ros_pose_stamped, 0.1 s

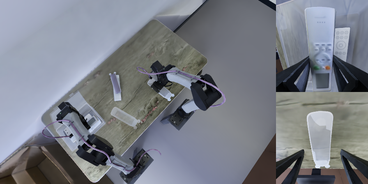R 242 -264 48, 3 0 -100, 2 -100 0, 88. L 391 292 78, -20 25 -95, 97 -5 -22, 52. Camera 137 68 990, 18 -19 -96, -72 -69 0
right_pose: {position: {x: 0.2417, y: -0.2636, z: 0.0476}, orientation: {x: 1.000, y: 0.011, z: 0.015, w: 0.001}}
right_gripper: {position: 0.0878}
left_pose: {position: {x: 0.3907, y: 0.2915, z: 0.0776}, orientation: {x: -0.723, y: -0.671, z: -0.012, w: 0.163}}
left_gripper: {position: 0.0521}

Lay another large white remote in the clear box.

right_pose: {position: {x: 0.2232, y: -0.2599, z: 0.0475}, orientation: {x: 1.000, y: 0.016, z: -0.007, w: -0.002}}
right_gripper: {position: 0.0876}
left_pose: {position: {x: 0.3817, y: 0.2919, z: 0.0537}, orientation: {x: -0.718, y: -0.672, z: 0.019, w: 0.180}}
left_gripper: {position: 0.0386}
